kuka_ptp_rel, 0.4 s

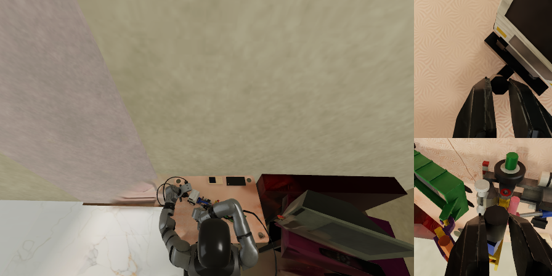R joints -123 -5 104 -11 16 43 77, 216 5 132, 26 -42 -87, 39 87 -30, 18. L joints -53 43 -25 38 9 21 -71, 356 173 45, 19 -46 -87, -93 -37 -1, 13. Camera -55 50 1145, 64 0 -77, 2 -100 2

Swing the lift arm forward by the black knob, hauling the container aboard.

R: PTP_REL {A1 -0.11, A2 8.40, A3 2.49, A4 16.70, A5 2.28, A6 -8.85, A7 0.25}
R: GRIP(0.0)
L: GRIP(0.0)
